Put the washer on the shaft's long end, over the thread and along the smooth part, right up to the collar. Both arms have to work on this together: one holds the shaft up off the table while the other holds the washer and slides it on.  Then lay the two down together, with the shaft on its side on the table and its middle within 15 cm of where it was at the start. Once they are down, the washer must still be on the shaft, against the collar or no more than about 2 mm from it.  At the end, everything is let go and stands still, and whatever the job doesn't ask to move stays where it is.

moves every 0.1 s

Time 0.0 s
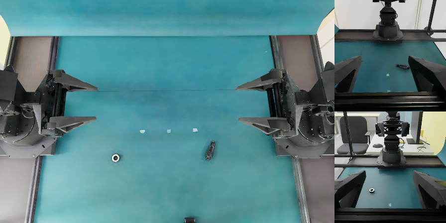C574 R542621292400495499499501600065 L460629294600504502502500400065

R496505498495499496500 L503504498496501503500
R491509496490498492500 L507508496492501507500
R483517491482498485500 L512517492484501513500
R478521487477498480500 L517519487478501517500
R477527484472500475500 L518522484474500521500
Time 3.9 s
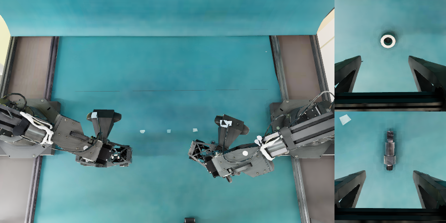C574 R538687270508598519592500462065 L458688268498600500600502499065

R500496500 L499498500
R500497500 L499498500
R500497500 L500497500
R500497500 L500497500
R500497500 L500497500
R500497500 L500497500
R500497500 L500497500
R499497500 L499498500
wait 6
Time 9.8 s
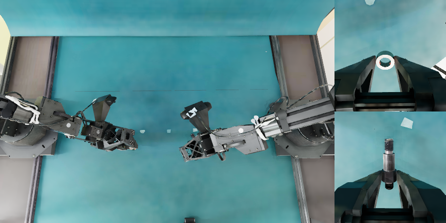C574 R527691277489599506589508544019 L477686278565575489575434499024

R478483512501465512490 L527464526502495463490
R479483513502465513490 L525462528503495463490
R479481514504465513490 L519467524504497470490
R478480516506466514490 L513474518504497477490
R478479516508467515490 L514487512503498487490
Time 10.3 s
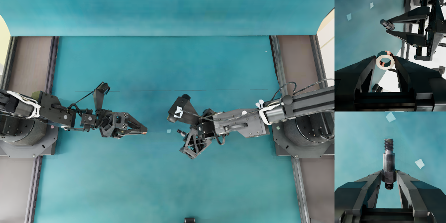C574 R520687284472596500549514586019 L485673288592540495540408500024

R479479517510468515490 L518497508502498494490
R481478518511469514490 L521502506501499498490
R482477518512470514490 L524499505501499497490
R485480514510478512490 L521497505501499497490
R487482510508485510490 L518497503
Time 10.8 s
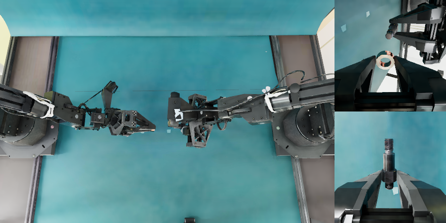C574 R514681292458591500505503600019 L492675290592538497538408500024

R491487505504492507490 L514496503
R494489501502496505490 L512495502
R495490500500499504490 L509495501
R495490499500499504490 L507494500
R495491499500499504490 L506494500
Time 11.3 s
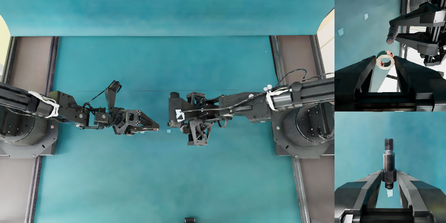C574 R513680293456590500501500600019 L494676291592538498538408499024

R495491500500499503490 L506494500
R495491499500499503490 L506494500
R495491499500500503490 L505495500
R494491499500500503490 L505495500
R494491499500499503490 L505495500
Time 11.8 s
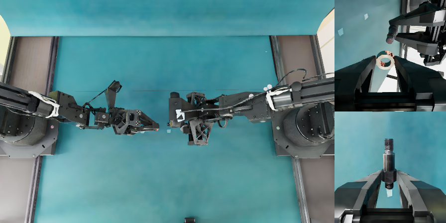C574 R513681293456590500500500600019 L494676291592538498538408499024

R494491499500500504490 L505494500
R494491499500500504490 L505494500
R494491499500499503490 L504495500
R495491498500499503490 L504495500
R495491498500500503490 L504495500
R494491499500500503490 L504495500
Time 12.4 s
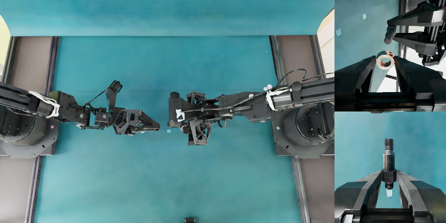C574 R513680293455590500500500600019 L494675291593537498537407499024

R494491499500499503490 L503496500
R494491498500499503490 L502498500
R494491498500499504490
R494491499500500504490
R494491498500499503490
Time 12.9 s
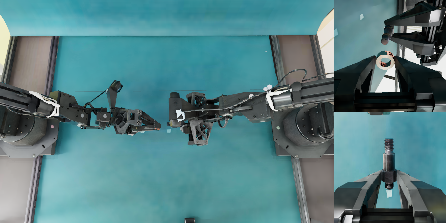C574 R513680293455589500500500600019 L495674291593537498537407499024

R495491499500499503490
R495491498500499503490
R494491499500500503490
R494491498500500503490
R494491499500500503490
R495491499500499503490
R494491498500499504490
R497495499500500502490 L501501502
R500500500500500500490 L503503503500499500490
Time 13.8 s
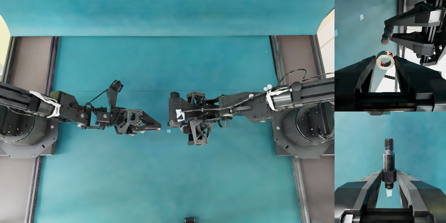C574 R513681293456590500500500600019 L495674291593537498536407499024

L505504504
R499498500 L507504504500498500490
R498497500 L506504504
R497497500 L505503502
R497497499 L504501501
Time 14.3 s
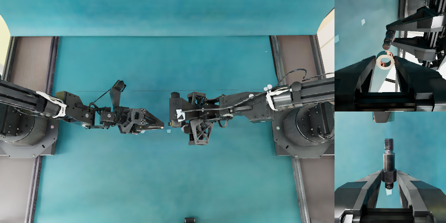C574 R514681293457590500501500600019 L497676292593537499537407500024

R496496499
R496496499
R496496499
R496496499
R496496499
R496496499
R496496499
R497497499
R497497499
R497497499
R498497499
R497497500
R497497499
R498497499
R498497499
R498497499
R498497500
R498498500
R498498499
R498497500
R498497499
R498497499
R498497499
R498497500
R498497500 L499500501
R498498499 L499501502500500499490
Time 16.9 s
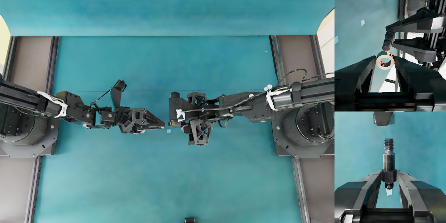C574 R514681293456590500501500600019 L498676292593537500537407500024

R498497499 L501503503
R498498499 L504504502
R498498500 L504504502
R498498500 L504502502499499500490
R498498499 L503501501
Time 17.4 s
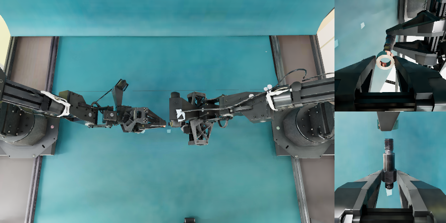C574 R514681293456590500501500600019 L499677293593536500536407500024

R498498499 L502501501
R498498500
R498498499
R498497499
R498497500
R498498499
R498498499
R498498499
R498498500
R498497500
hold
R498498500
hold
R499499499
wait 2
L502500500
L504501499
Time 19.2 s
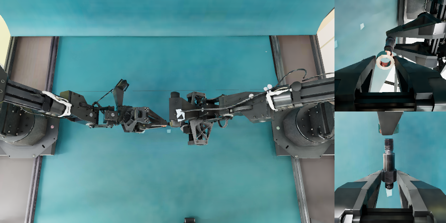C574 R513681293456590500501500600019 L500677294593536500536407501024

L505502500
L506503499
L506502499
L505501499
L506500499
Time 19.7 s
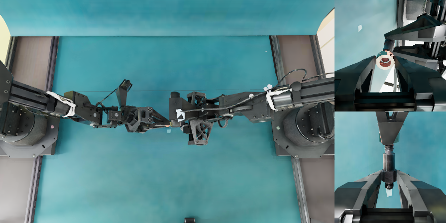C574 R513681293456590500501500600019 L503677294594535501535406501024

L508499499
L508500499
L509498499
L508500499
L508501499501500498490
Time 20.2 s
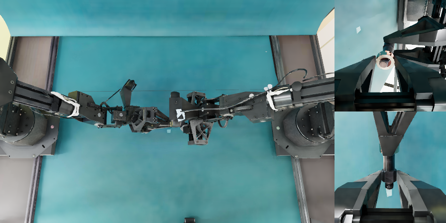C574 R513681293455590500501500600019 L505678294593536501536407501024

L506502499501500495490
L504503499501500494490
L504502500501501492490
L503502499501501492490
L504501499501501492490
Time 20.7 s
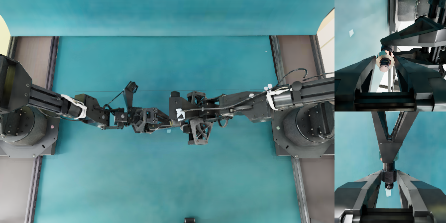C574 R513681293455590500501500600019 L508678294597526501526403501024

L505501499500500493490
L507501498500500496490
L509502499
L509502499
L509501499
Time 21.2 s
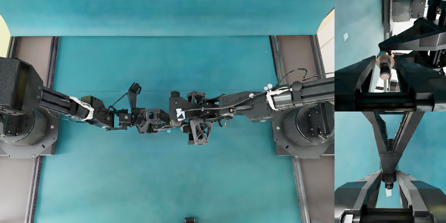C574 R513681293456590500501500600019 L511679294598521501521402501024

L509502498
L509502499
R497498500 L507500499
R495497500 L507499499
R495497500 L507498499
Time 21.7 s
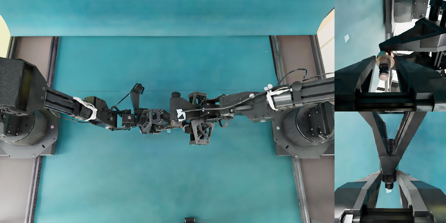C574 R515682293458591500501500600019 L513680294598522501522402501024

R494496500 L503497499
R493495500 L500497499
R493495500 L500497499
R493495499 L500497499
R493495500 L500497499
R493495500 L500497499
R493495500 L500497499
R493495500 L500497499
R493495500 L500497499
R493495500 L500497499
R493495500 L499496499500501499540
R493495500 L498495499500501499540
R494496500 L495494499500500499533
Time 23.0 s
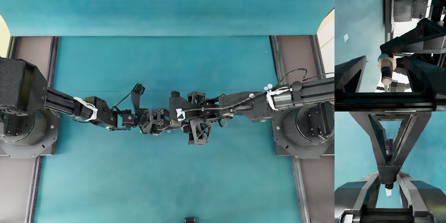C574 R513681293455590500501500600019 L513680294598521500521402501056

L491493499501500500514
L482491499
L474490499
L465489498
L459489498
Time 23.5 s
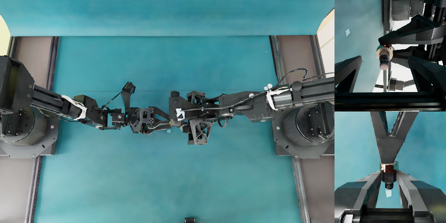C574 R513680293455589500501500600019 L505677294598521501521402501064

L467491498
R505507498500500498490 L466491498
R509512496500500496490 L461490498
R510515495500500495490 L462489498
R517525492500500493490 L461488498
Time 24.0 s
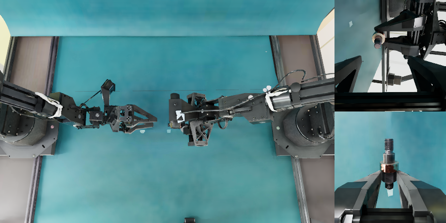C574 R514681292456590500501500600019 L492673294598520501520402501064

R523532492499500491490 L460487497
R522530492499500491490 L465490497
R521527493500500492490 L471493497
R520526493500500493490 L476496496
R519525493500500493490 L479497496
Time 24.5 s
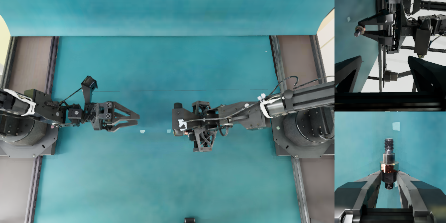C574 R521692289466594500501501600019 L479666294598519502519402501064

R517522495500500493490 L482499496
R514518496500500494490 L486501496
R509515498500500496490 L490503496
R506514499 L493506496
R504514500 L494506496
